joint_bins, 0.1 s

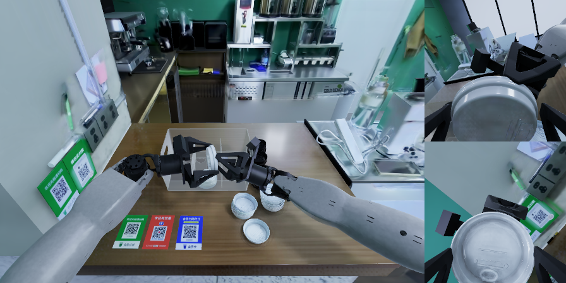R joints -53 -40 72 89 -117 -13 41, 623 43 236, 18 93 33, 60 16 -79, 80. L joints 31 40 -32 -96 36 -3 51, 620 60 242, 20 -98 0, -93 -19 -32, 89. Torso joints -91. Base. Camera 155 60 635, 81 0 -58, 0 -100 0

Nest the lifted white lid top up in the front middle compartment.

128 128 128 128 128 128 128 213 128 128 128 128 128 128 127 236 128 128 128 128
